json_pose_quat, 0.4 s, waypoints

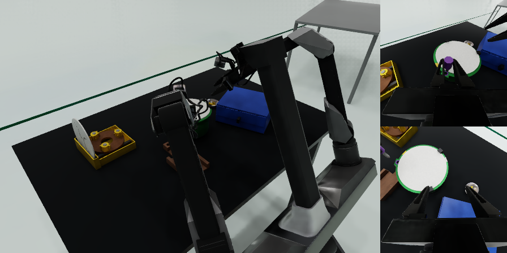R 465 -145 165, 62 45 -65, 60 -80 2, 79. L 447 60 164, 77 -57 -28, -59 -80 1, 18. Camera -218 593 694, 61 -53 -59, -66 -75 0
{"right": {"position": [0.465, -0.145, 0.165], "rotation": [0.123, -0.859, -0.291, -0.403], "gripper": 0.079}, "left": {"position": [0.447, 0.060, 0.164], "rotation": [0.190, 0.762, -0.248, 0.568], "gripper": 0.018}}

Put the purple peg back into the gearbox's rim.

{"right": {"position": [0.462, -0.152, 0.175], "rotation": [0.143, -0.846, -0.306, -0.413], "gripper": 0.080}, "left": {"position": [0.451, 0.059, 0.159], "rotation": [0.192, 0.755, -0.248, 0.576], "gripper": 0.000}}
